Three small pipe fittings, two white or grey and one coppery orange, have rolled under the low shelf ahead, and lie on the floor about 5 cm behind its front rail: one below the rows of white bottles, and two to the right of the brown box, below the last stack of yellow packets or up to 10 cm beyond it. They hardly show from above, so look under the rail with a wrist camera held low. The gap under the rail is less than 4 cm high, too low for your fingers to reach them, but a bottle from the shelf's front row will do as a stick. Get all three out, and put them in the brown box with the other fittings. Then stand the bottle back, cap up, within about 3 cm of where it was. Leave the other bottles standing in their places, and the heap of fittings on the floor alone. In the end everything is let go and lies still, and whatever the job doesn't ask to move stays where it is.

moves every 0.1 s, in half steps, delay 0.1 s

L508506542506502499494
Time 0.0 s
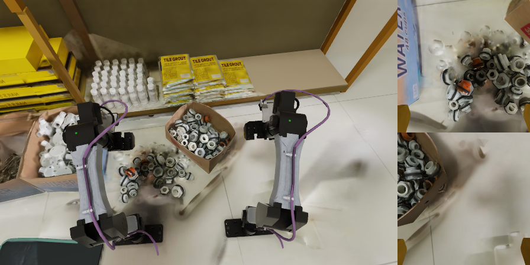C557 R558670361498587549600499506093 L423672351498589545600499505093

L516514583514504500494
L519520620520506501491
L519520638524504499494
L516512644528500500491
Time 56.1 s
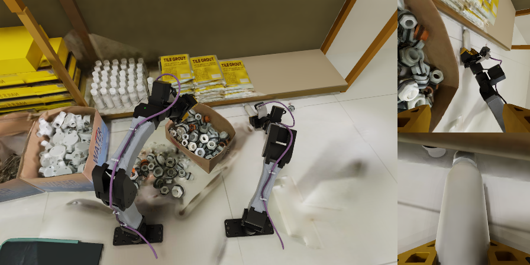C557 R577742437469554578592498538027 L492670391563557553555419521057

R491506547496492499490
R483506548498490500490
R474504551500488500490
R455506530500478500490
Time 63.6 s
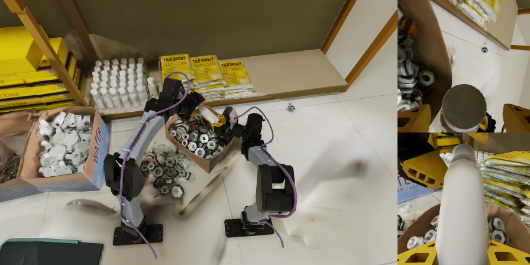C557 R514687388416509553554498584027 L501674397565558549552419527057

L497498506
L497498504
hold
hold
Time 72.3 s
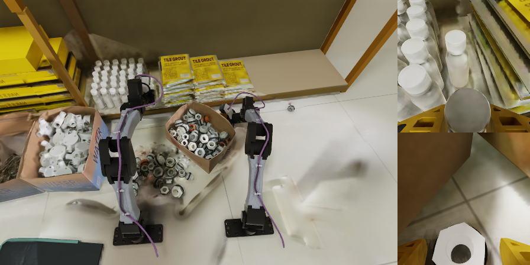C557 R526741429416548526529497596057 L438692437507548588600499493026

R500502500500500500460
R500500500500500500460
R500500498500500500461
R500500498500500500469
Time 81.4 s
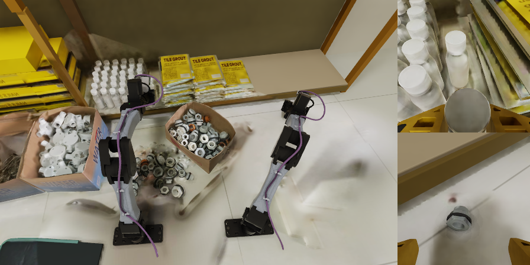C557 R632724439540554574589498454072 L438692437507548588600499493026

R503548510
R501546508
R499534506
R499512504
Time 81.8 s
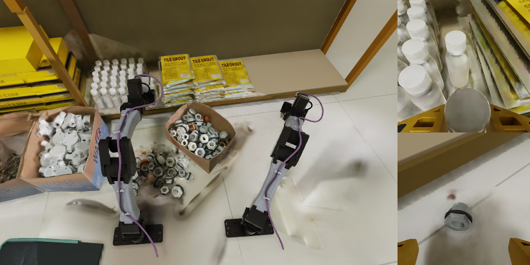C557 R632730440540554574589498454072 L438692437507548588600499493026

R501494504
R501488504
R500492502
hold
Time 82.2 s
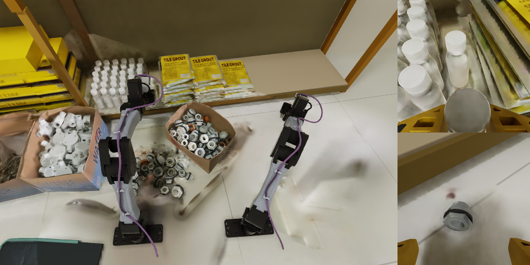C557 R633730441540554574589498454072 L438692437507548588600499493026

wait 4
R497516520500510500496
R495532536500520500500
R493538537498522500500
R492558527493520503500
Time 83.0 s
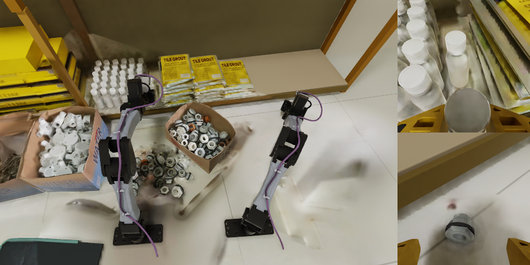C557 R633729445543550575587499451069 L438692437507548588600499493026

R502562516492518503500
R515558510490518503500
R516550500490516503500
R511548495488512502500
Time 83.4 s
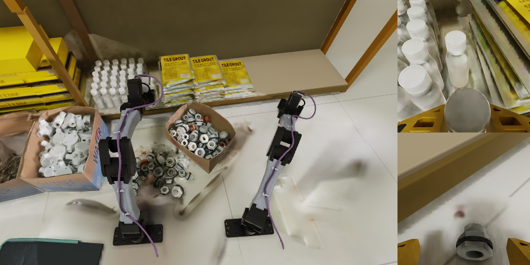C557 R633734451547549573584501446069 L438692437507548588600499493026

R509546491488510502500
R509546493488508502500
R511548494488506502500
R511550492488506502500
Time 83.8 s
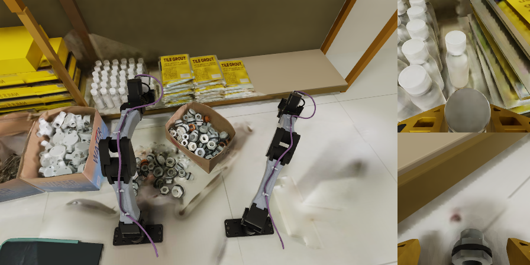C557 R634735452549549572583501444069 L438692437507548588600499493026

R514552490488506502500
R510548489488506502500
R508542487488506502500
R504538486488506502500
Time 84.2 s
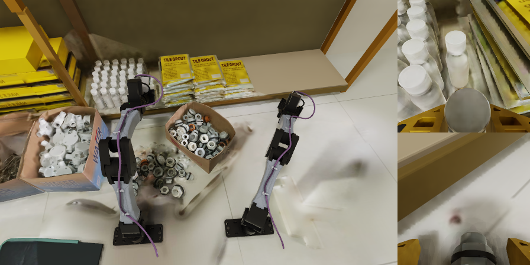C557 R635737453548549572583501444069 L438692437507548588600499493026

R504534484488506502500
R504534486490506501500
R504536484488506502500
R504534486490506501500
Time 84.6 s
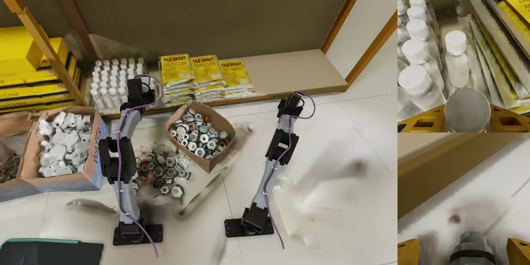C557 R635738453549550571582500443069 L438692437507548588600499493026

R502526488492504501500
R501512494
hold
hold
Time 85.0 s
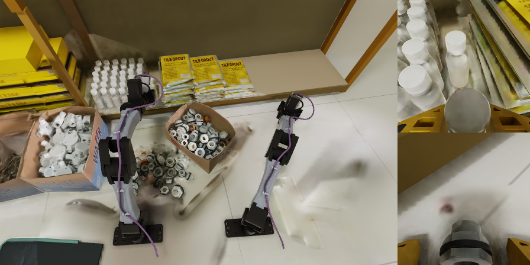C557 R636742452550553568581498442069 L438692437507548588600499493026

hold
hold
R498500500500500500460
R498500500500498500460
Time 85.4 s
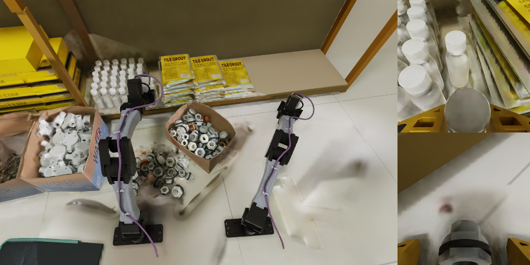C557 R636742451550553568581498441060 L438692437507548588600499493026

R500500500500500500460
R500500500500500500466
R498500500500498500466
R500500500500498500466
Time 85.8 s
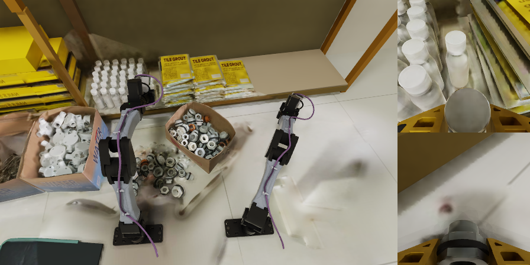C557 R636742451550553568581498441034 L438692437507548588600499493026

R486472500
R472444500498494500490
R472436498498494502490
R449428493496488501490
R424420491496482499490
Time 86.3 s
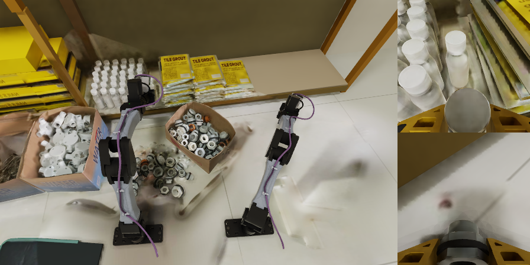C557 R635742450550555567581498442034 L438692437507548588600499493026

R408412491498476498490
R401404498501474496490
R403396500505472495490
R411390501507472493490
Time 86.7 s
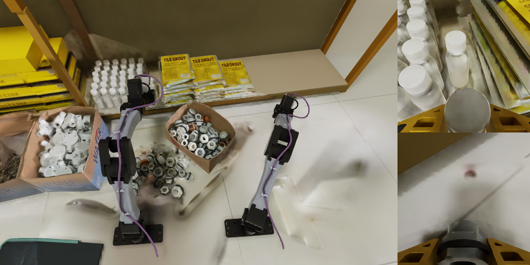C557 R622741445543563565585495448034 L438692437507548588600499493026

R413388500509472493490
R413390500509472493490
R411396497507474493490
R408400497507472495490
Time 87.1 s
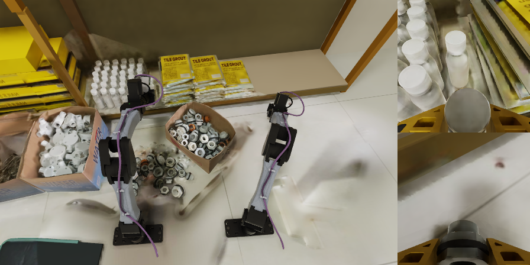C557 R610735442536565567590494457034 L438692437507548588600499493026

R404402492505472497490
R409408489503472496490
R407412485503472496490
R406416482500472498490
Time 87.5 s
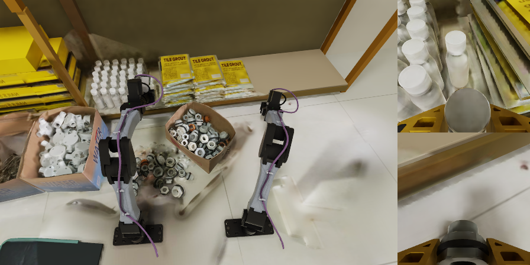C557 R597728441529566569594493467034 L438692437507548588600499493026

R406420480500474498490
R404418480500472498490
R404420478500472498490
R406422476498472500490
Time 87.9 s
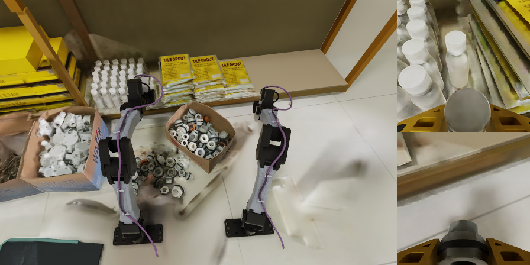C557 R584723438522568570597492478034 L438692437507548588600499493026

R407422474498474500490
R405426472498472500490
R407428470498474500490
R406428468498472500490
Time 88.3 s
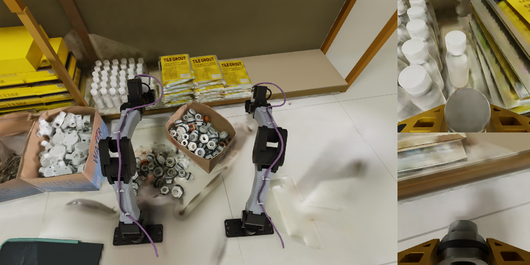C557 R571718435514571569599491488034 L438692437507548588600499493026

R404430468498472500490
R408430467498474502490
R406428466498474502490
R406424466498474502490
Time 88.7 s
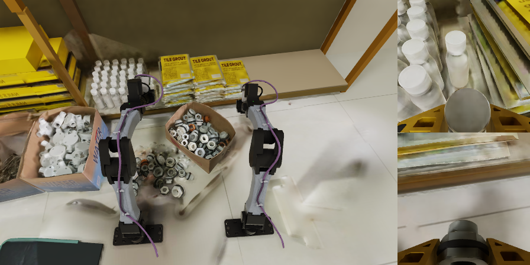C557 R558714431507574567600491499034 L438692437507548588600499493026

R409420471498474502490
R407412472502472502490
R405406474504472503490
R409408471504474503490
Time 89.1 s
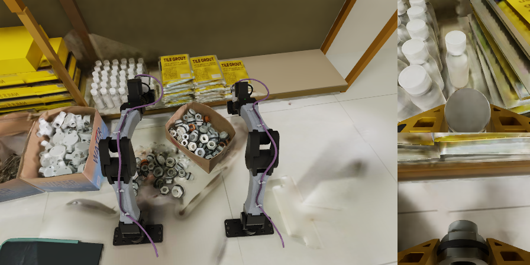C557 R545712427500578562599492510034 L438692437507548588600499493026

R405412470504474503490
R406416468502472502490
R408420469502474502490
R406428468501474504490
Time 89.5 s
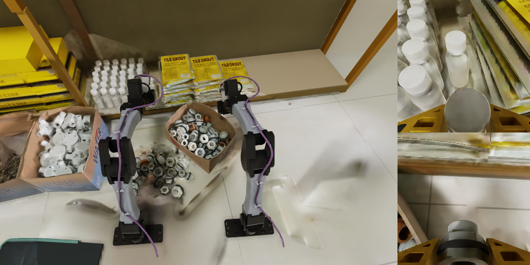C557 R531708424493581559597493521034 L438692437507548588600499493026

R406442466499474504490
R408452465497474504490
R406460466497474504490
R406470468497474504490
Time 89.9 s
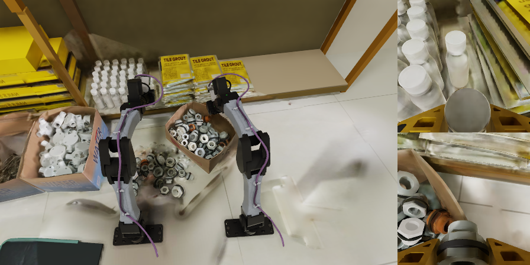C557 R517704420487582556595493532034 L438692437507548588600499493026

R407482470495474503490
R407496472492474503490
R407508472490474503490
R417510474490478503490
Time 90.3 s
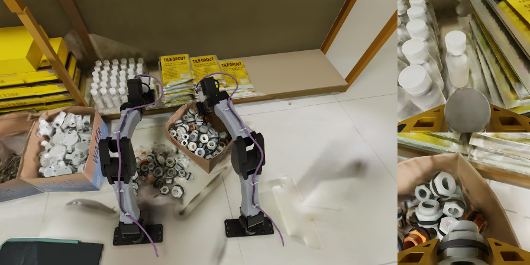C557 R504702417481583553591495542034 L438692437507548588600499493026

R437528477492482503490
R454542483495486503490
R473554490497490504490
R480564497499492504490
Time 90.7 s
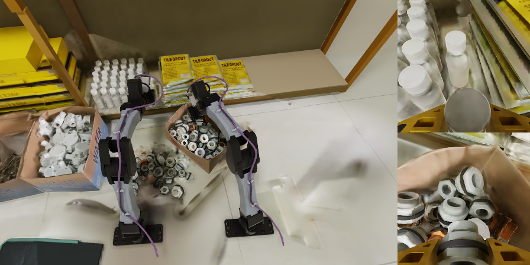C557 R496709413478585547588496548034 L438692437507548588600499493026

R479542505505492507490
R476520511509492507490
R474502512509492507490
R476492511509492507490
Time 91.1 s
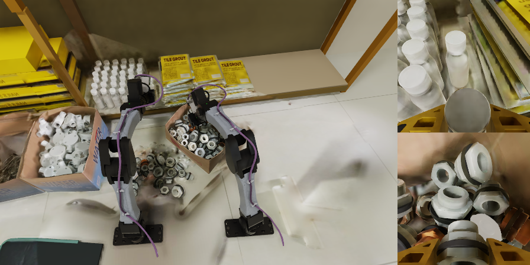C557 R496718412478587545588497548034 L438692437507548588600499493026

R479492507507492507525 L500504516496500501490
R479494503505492507525 L501508533494500501490
R482464499503492505522 L503512549492500501490
R482434497501494504500 L504534557486500500490
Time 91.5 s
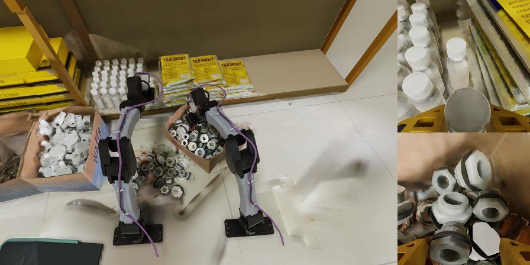C557 R495718413477585547587497548057 L438688439507546588600500493026

R484432498501494504500 L504560539482500501490
R492418497502494502500 L505574533478500501490
R504424486496496499500 L508572531480500501490
R507438483494496499500 L508556531484500502490
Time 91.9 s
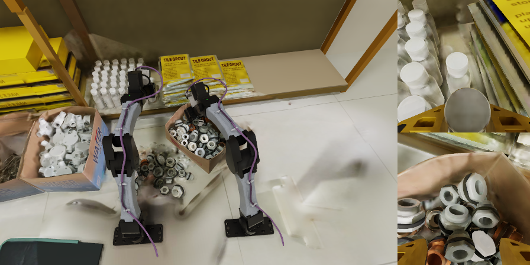C557 R494707415475583550587497549057 L438689446507549587600499493026

R515436478494496499500 L505556523488500502490
R525446469490496497500 L502560512488500502490
R527440468490496497500 L500558512490500501490
R522450475494496499500 L500556512492500501490
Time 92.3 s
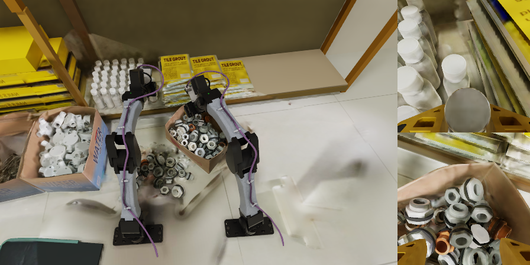C557 R494698414475583550587497549057 L439691448507551586600499492026

R524458475494498499500 L500556514492500501490
R524466473492498499500 L500558514492500501490
R524454475 L500560514492500501490
R521450479 L500558514492500501490
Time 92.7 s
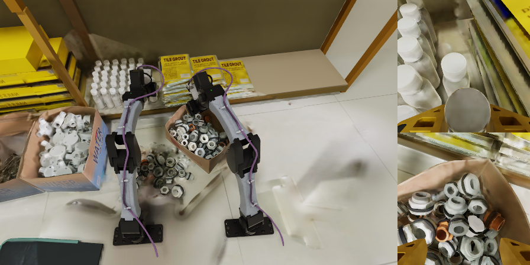C557 R497693412476584548587497549057 L439692448507552585600499492026

R519456479 L502558514492500501490
R517460478 L500556514494500501490
R515458480 L502556514494500501490
R515456482 L502554514494500501490
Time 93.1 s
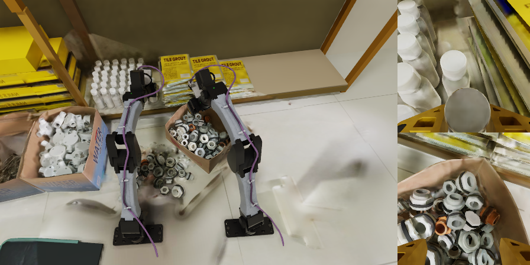C557 R499690411476585547587497549057 L439693448507552585600499492026

R515458482 L502556514494500501490
R513462482 L500556514494500501490
R510470483 L500556514494500501490
R508474485 L502556514494500501490
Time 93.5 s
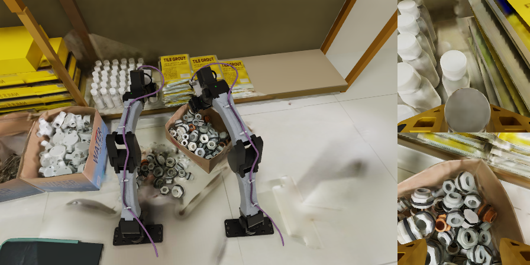C557 R500688410476585547587497549057 L439693448507552585600499492026

R508474487 L502556514494500501490
R506472489 L500550512494500501490
R506472489 L501530506
R505474491 L502504502
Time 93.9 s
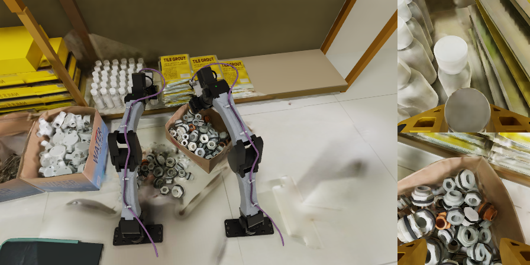C557 R501687410476585546587498549057 L439699450507554584600499492026

R503480490 L500506500
R503486492 L500506500
R501486494 L500506500
R501484496 L500506500
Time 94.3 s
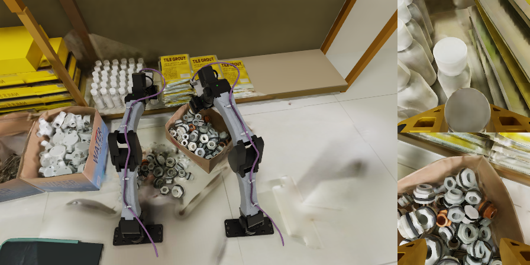C557 R501687409475586545586498550057 L439699450507554584600499492026

R500484498 L500506500
R500488498 L500506498
R500494500 L500506498
L500506498
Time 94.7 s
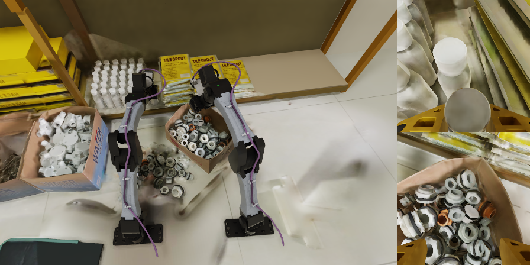C557 R501684408475585547586498550057 L439699450507554584600499492026

R500504502 L500506498
R499506504 L498506498
R499506504 L498506498
R499506504 L500506498
R500506502 L498504498
R500504502 L500504498
R500504502 L498504498
R500504502 L498504498
R500504502 L498504498
R500504502 L500504498
R500504502 L498504498
R500504502 L500504498498500500518
R500504502 L498504498498500500518
R500504502 L500504498498500500516
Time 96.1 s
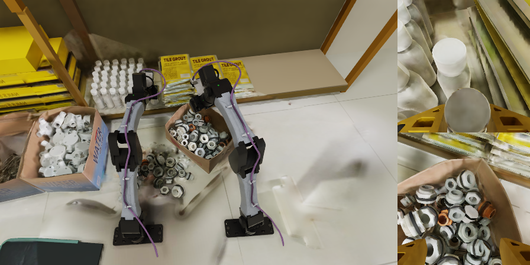C557 R501684408474584547586498550057 L439700450507554584600499492035

R500504502 L500496500
R500504502 L500486502
R500504502 L500482502
R500504502 L492462471
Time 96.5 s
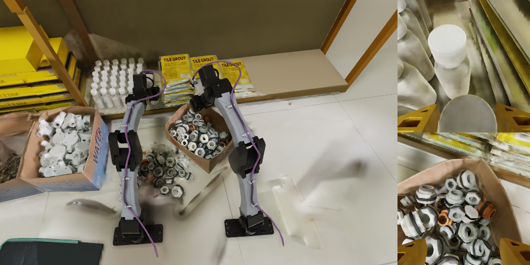C557 R501684408474584547586498550057 L439702450507556582600499492043

R500504502 L485440439504498501500
R500504502 L483414411508498501500
R500504502 L487358405520498501500
R500504502 L483336405526498500507
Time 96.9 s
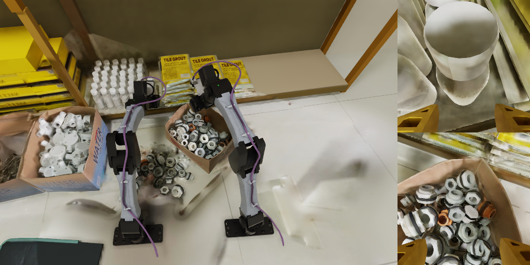C557 R501684408474584547586498550057 L439707439507564576600498492043

R500504502 L481344406528498500507
R500504502 L480374402522498499508
R500504502 L480398400518498501505
R500504500 L483408407516500500506
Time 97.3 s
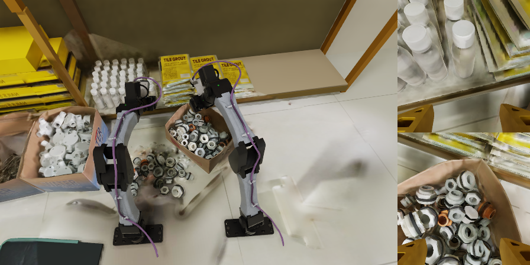C557 R501684408474584547586498550057 L437692423506560580600499493053

R500504500 L487412411514500500500
R500504500 L490422432514500500500
L492436444510502499500
L495456465508502499500
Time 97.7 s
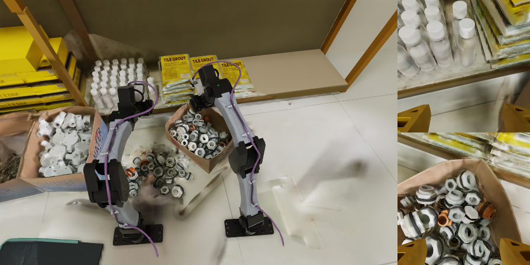C557 R501684408474584547586498550057 L436683411505557582600500494057

L495468477506502499500
L496470483507502497500
L496466485507502497500
L498462486508502497500
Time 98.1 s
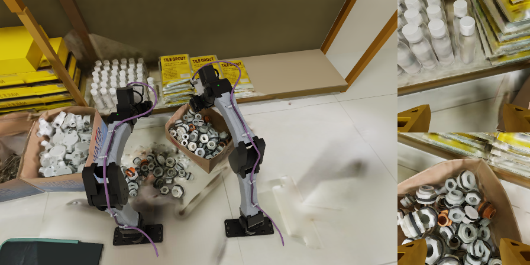C557 R501684408474584547586498550057 L435683409504557582600501494057

L500464488508502497500
L503472492506502499500
L503488496
hold
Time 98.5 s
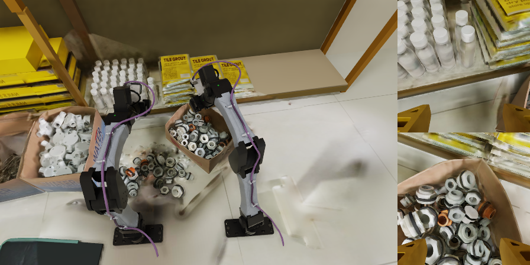C557 R501684408474584547586498550057 L435678407505554584600500494057

L502504502
L500504502
L500504502
hold
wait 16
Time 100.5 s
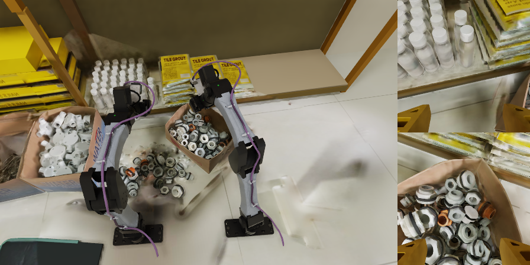C557 R501684408474584547586498550057 L435678407506555584600500493057

hold
hold
hold
hold
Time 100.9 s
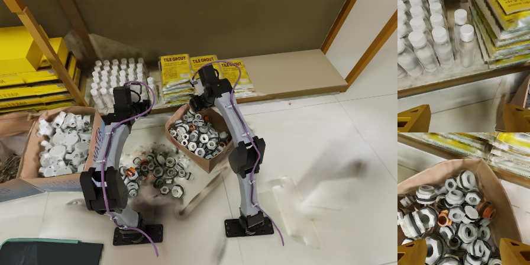C557 R501684408474584547586498550057 L435679407506555583600500493057

done
